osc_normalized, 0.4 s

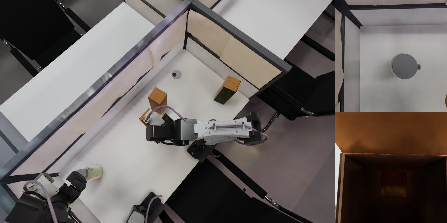R 207 -109 185, 51 3 -86, 8 -100 1, 66. L 278 281 317, 48 2 -88, 1 -100 -1, 94. Camera 75 -30 1009, 17 -19 -97, -74 -67 0

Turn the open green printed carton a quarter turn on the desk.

[0.003, 0.005, 0.095, -0.002, 0.001, 0.053, -0.34, 0.000, 0.000, 0.000, 0.000, 0.000, 0.000, -1.00]
